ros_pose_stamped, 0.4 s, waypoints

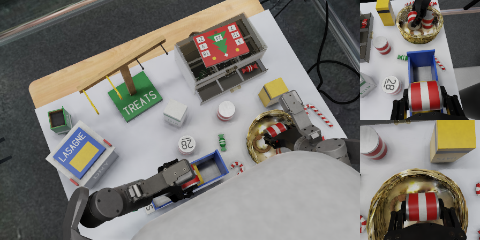R 213 -312 52, 50 0 -87, 0 -100 0, 52. L 204 -28 149, -1 -74 -67, -100 2 0, 52. Camera 123 31 1012, 24 -12 -96, -44 -90 0
right_pose: {position: {x: 0.2130, y: -0.3119, z: 0.0520}, orientation: {x: 0.966, y: -0.002, z: 0.258, w: 0.002}}
right_gripper: {position: 0.0519}
left_pose: {position: {x: 0.2036, y: -0.0281, z: 0.1491}, orientation: {x: 0.640, y: -0.653, z: 0.284, w: 0.288}}
left_gripper: {position: 0.0520}

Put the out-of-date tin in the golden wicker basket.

right_pose: {position: {x: 0.2129, y: -0.3119, z: 0.0520}, orientation: {x: 0.966, y: -0.001, z: 0.258, w: 0.002}}
right_gripper: {position: 0.0105}
left_pose: {position: {x: 0.2025, y: -0.0283, z: 0.1403}, orientation: {x: 0.641, y: -0.652, z: 0.284, w: 0.288}}
left_gripper: {position: 0.0113}
